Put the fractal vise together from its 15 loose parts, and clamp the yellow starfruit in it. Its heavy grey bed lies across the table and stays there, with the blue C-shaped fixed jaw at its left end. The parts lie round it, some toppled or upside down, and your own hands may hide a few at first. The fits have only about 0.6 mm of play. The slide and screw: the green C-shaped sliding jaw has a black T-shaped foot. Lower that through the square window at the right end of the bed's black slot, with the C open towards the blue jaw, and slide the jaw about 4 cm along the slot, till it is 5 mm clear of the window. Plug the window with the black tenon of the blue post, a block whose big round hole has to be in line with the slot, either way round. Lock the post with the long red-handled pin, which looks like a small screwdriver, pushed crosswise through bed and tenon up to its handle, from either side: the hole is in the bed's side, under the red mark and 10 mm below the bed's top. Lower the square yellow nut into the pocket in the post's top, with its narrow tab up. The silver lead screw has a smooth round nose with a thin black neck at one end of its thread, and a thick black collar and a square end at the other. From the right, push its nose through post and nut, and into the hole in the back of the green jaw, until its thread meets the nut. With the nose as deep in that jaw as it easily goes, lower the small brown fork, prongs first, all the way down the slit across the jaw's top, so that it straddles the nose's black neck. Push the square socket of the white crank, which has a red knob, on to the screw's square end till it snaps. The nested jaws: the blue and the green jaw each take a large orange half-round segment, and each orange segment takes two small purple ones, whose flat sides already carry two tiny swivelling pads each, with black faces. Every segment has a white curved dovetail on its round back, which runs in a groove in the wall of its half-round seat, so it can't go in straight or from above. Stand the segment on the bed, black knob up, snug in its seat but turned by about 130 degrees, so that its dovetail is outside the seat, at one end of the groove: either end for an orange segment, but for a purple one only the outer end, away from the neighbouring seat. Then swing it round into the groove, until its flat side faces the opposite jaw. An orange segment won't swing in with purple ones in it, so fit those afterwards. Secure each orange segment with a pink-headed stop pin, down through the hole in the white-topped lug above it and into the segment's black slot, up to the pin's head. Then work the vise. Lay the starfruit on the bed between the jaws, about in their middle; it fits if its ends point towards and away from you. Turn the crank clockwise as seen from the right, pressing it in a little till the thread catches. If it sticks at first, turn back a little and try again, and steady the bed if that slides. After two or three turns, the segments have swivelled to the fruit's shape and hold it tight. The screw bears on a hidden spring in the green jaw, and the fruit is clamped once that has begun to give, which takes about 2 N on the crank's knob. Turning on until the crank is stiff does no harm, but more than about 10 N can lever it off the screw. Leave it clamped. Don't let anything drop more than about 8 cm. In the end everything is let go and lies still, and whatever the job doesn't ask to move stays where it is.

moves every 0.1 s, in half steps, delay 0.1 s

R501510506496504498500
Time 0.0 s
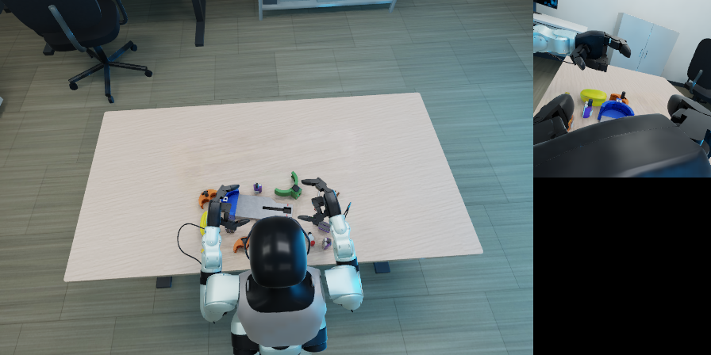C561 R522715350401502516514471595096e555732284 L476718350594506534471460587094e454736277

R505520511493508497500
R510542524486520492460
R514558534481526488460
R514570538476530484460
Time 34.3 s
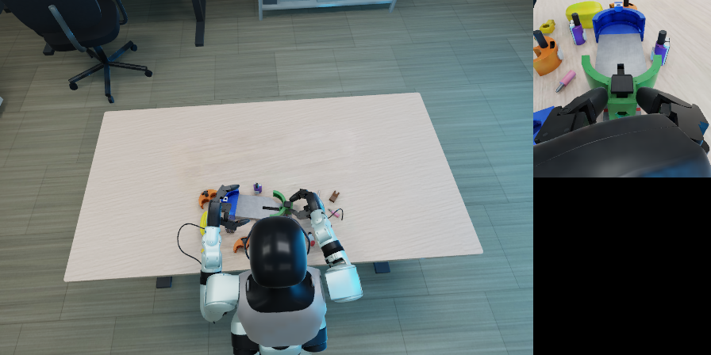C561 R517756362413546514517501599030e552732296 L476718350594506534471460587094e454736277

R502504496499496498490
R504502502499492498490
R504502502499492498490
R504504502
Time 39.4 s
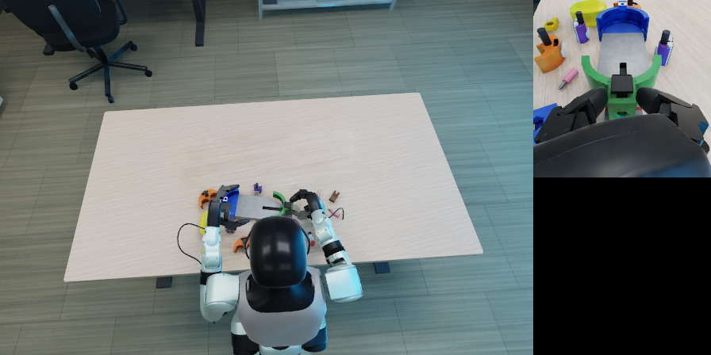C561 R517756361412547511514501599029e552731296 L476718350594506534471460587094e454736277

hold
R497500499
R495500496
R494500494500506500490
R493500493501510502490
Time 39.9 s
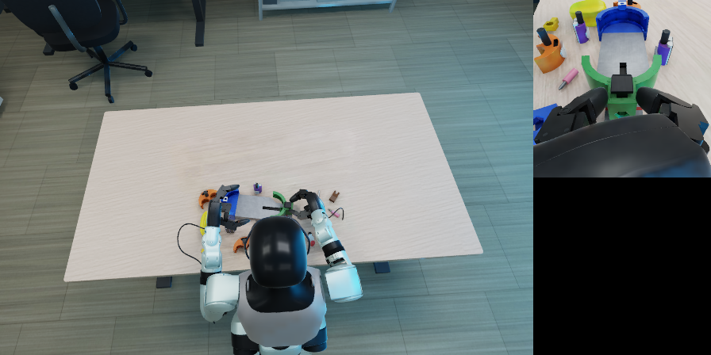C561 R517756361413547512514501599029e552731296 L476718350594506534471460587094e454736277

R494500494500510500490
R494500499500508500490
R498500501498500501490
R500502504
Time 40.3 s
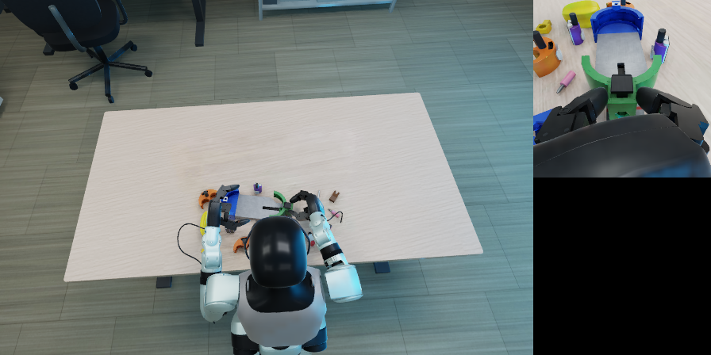C561 R517756361413547517520501598029e551732295 L476718350594506534471460587094e454736277

R503502508500490500490
R506504510500486500490
R506504510500484500490
R506502510498486501490
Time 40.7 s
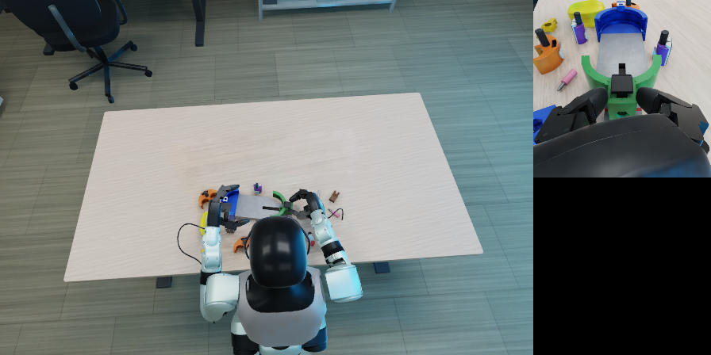C561 R517756362412547512514501599029e552731296 L476718350594506534471460587094e454736277

R503502505498488501490
R501502502498492501490
R498502497498498501490
R497500495498504501490
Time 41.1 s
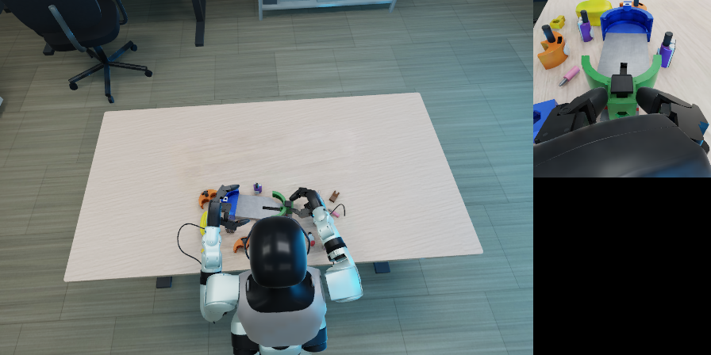C561 R517756363412547506507501600029e553730298 L476718350594506534471460587094e454736277

R496500493498510501490
R496500493498512501490
R498500497499508498490
hold
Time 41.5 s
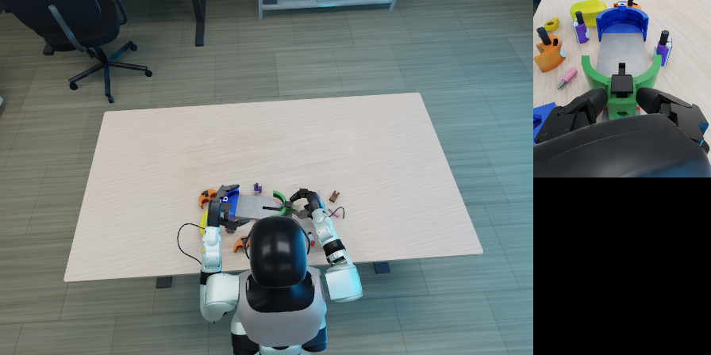C561 R517756362412547511513501599029e553731297 L476718350594506534471460587094e454736277

hold
hold
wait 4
R500496500
R500500500
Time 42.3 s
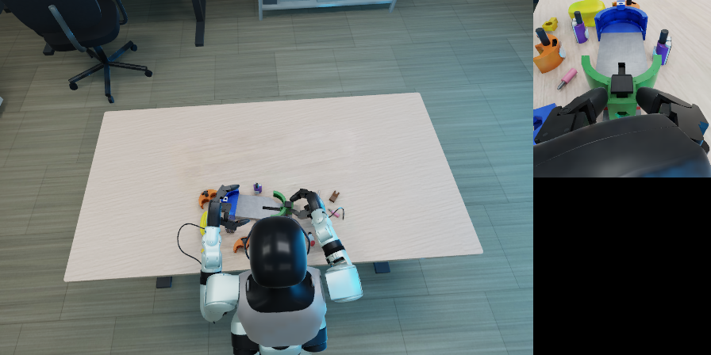C561 R517756362413547512514501599029e553731297 L476718350594506534471460587094e454736277

R500502500
R500508500
R500514500
R500500500
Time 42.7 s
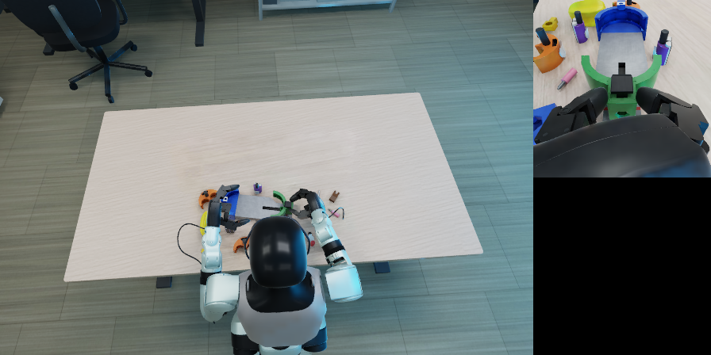C561 R517756362412547512514501599029e552731297 L476718350594506534471460587094e454736277

R500500500500500500490
R502498499
hold
hold
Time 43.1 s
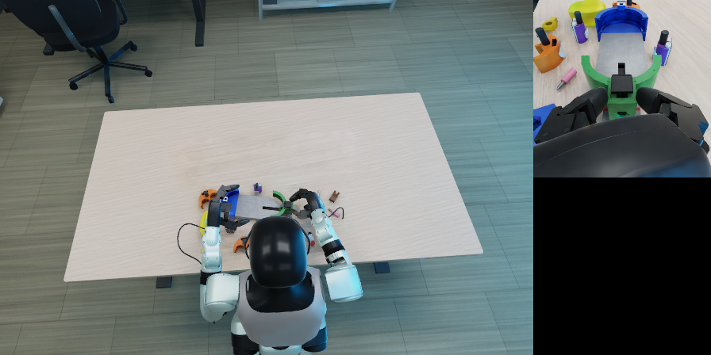C561 R517756362412547512514501599029e552731297 L476718350594506534471460587094e454736277

R496498500
R490494504497502499490
R494494506497496499490
R497496507498488501490
R500496504501486502490
R502496503501488502490
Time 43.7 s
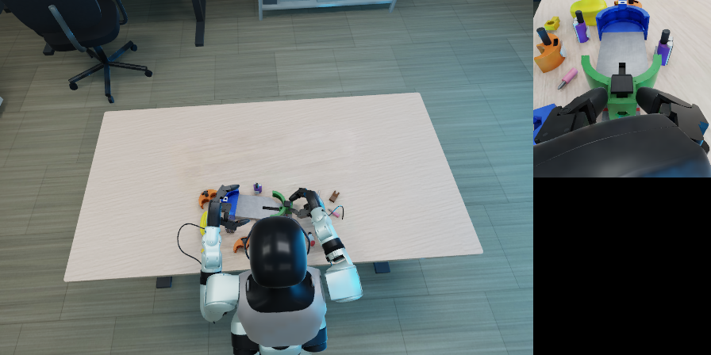C561 R517756363413548508511502599029e553731298 L476718350594506534471460587094e454736277

R506496501501496502490
R506496499499502503490
R505494497499510503490
R505494497499516503490
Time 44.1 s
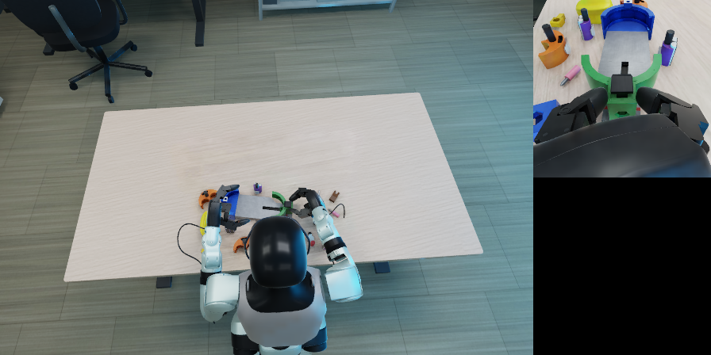C561 R517756362413548506508502600029e553730298 L476718350594506534471460587094e454736277

R502494499501518502490
R499494498502518503490
R497494499503516501490
R494494501501512502490
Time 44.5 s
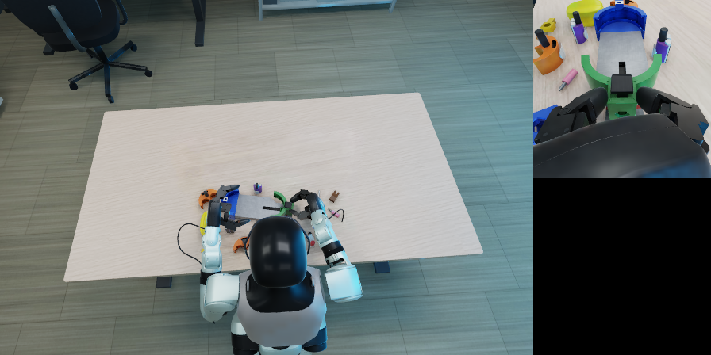C561 R517756361413548514518503598029e552732296 L476718350594506534471460587094e454736277

R493494504501504502490
R491496505501496502490
R494496506503488501490
R500496507503484501490
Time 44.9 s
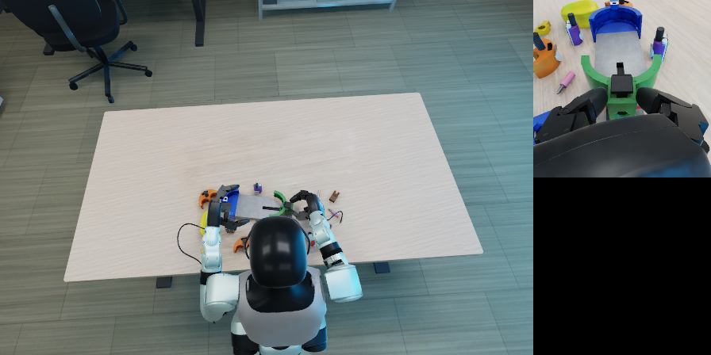C561 R517756361414548516520503598029e551732295 L476718350594506534471460587094e454736277

R500496504501488502490
R500496504502494503490
R498494504
R499496503
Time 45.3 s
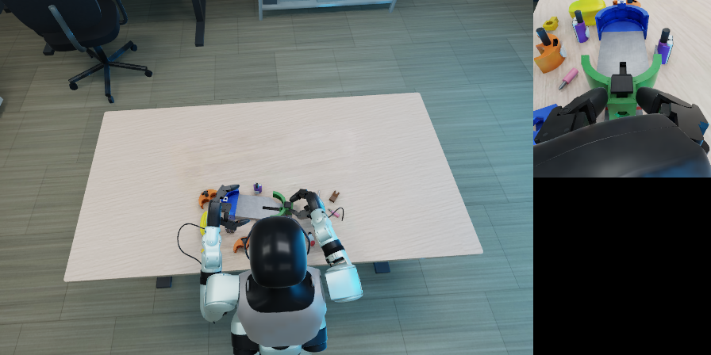C561 R517756362413548511514502599029e552731297 L476718350594506534471460587094e454736277

R500496504
R500494504
R499496503
R499496503
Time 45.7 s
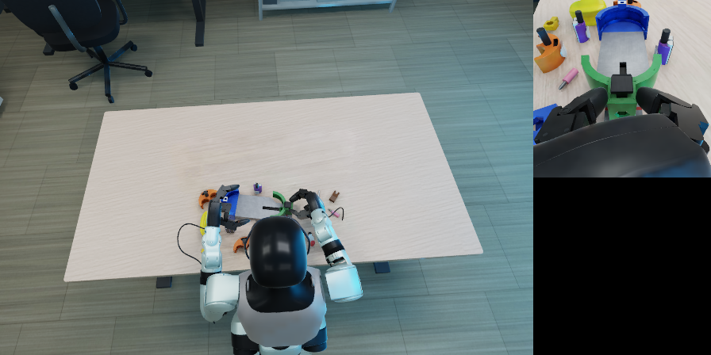C561 R517756362413548511514502599029e552731297 L476718350594506534471460587094e454736277

R499492503
R499490503
R498484504
R498478504500500500490
R496476505
R495474508
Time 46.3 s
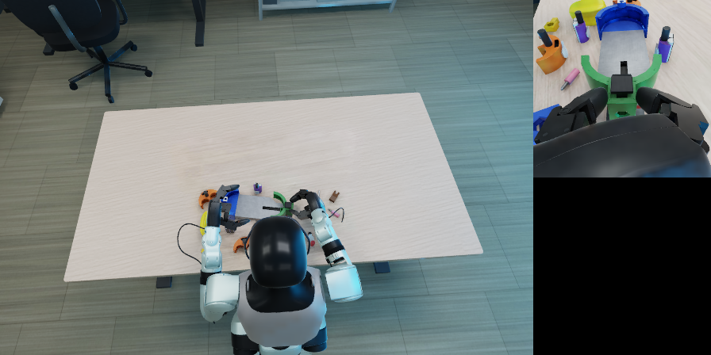C561 R517756361413549510515506599029e553731297 L476718350594506534471460587094e454736277

R493476507508496502490
R492476510511496503490
R492478510511496503490
R491478508509496504490
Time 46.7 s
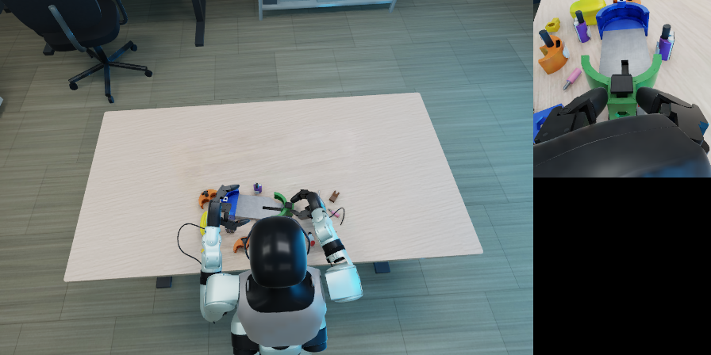C561 R518755361414550510515507599029e553731297 L476718350594506534471460587094e454736277

R491478508509498504490
R494482506507498503490
R496488505
R498494504
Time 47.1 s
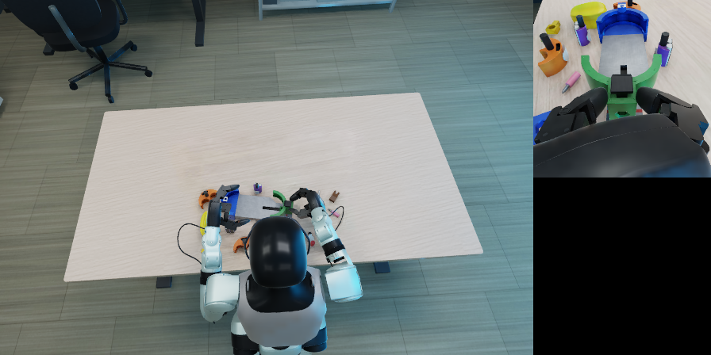C561 R517753362413549510514504599029e553731297 L476718350594506534471460587094e454736277

hold
hold
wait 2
R504502500500500504490
R508504497502500511490
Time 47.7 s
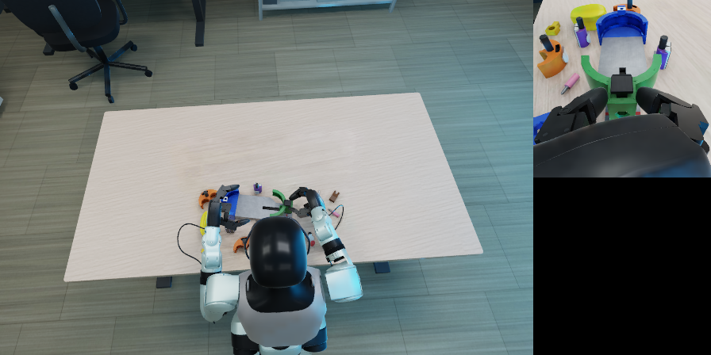C561 R517753362413548511514503599029e553731297 L476718350594506534471460587094e454736277

R506510499503500508490
R505516497
R502514499
R501510497
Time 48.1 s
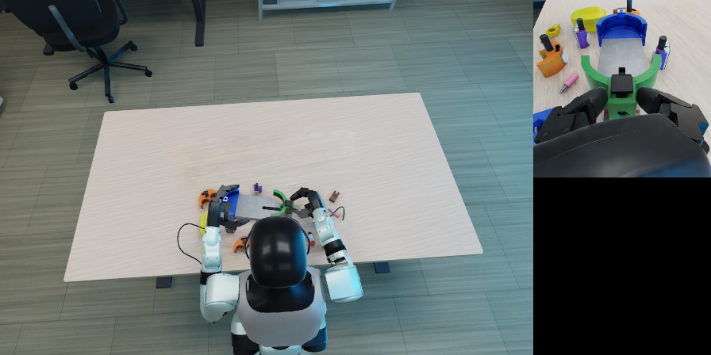C561 R518754362411545511513502599029e553731297 L476718350594506534471460587094e454736277

R499510498
R499508498
R499510498
R499512498
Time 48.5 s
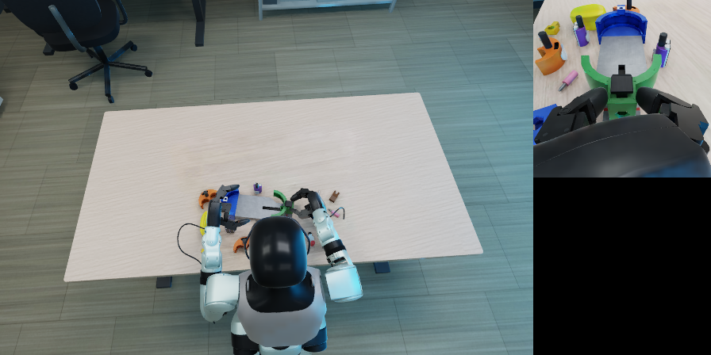C561 R518755362411545511514502599029e553731297 L476718350594506534471460587094e454736277

R499514498
R499516498
R498518497
R500518496
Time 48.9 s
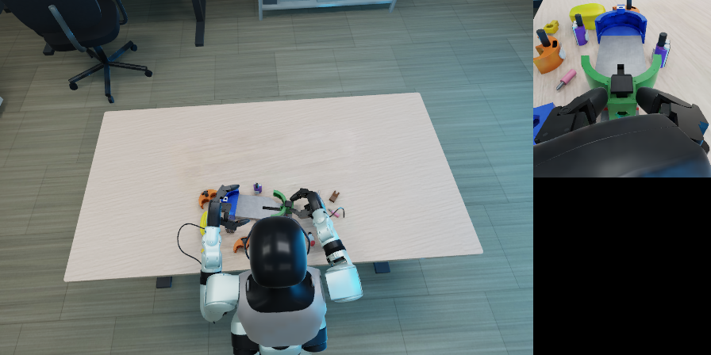C561 R517756363411544512513500599029e553731297 L476718350594506534471460587094e454736277

R500500500500500500490
R500500500
hold
hold
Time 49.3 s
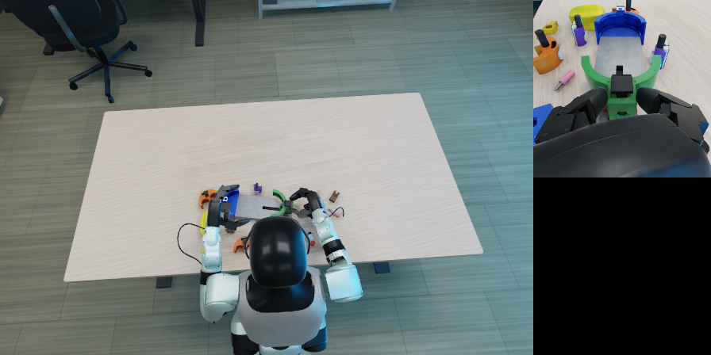C561 R517756363411543512513499599029e552731297 L476718350594506534471460587094e454736277

hold
R502506492497500499490
R505508485493500500490
R502506485494504499490
R500506486494508499490
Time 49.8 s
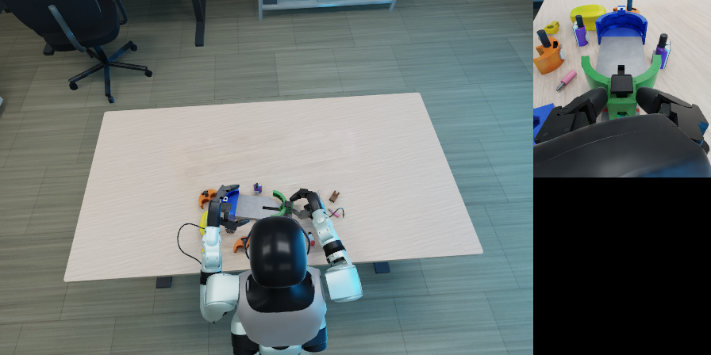C561 R517756362411543512513500599029e552731296 L476718350594506534471460587094e454736277

R498506489497506499490
R497504495
R498506501497498499490
R500506504497494499490
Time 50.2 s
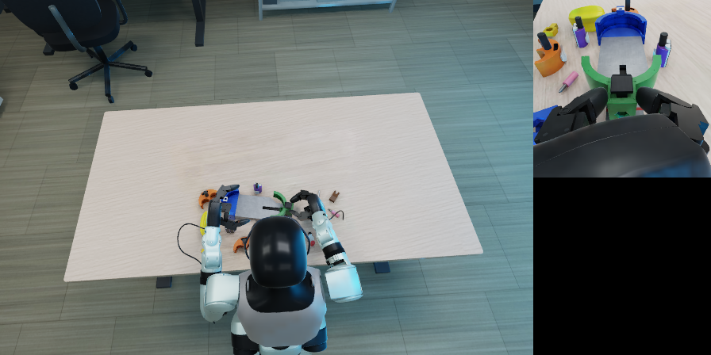C561 R517756361411543514516502599029e552732295 L476718350594506534471460587094e454736277

R501506506499490498490
R506508506499490498490
R506508501497494499490
R503508498
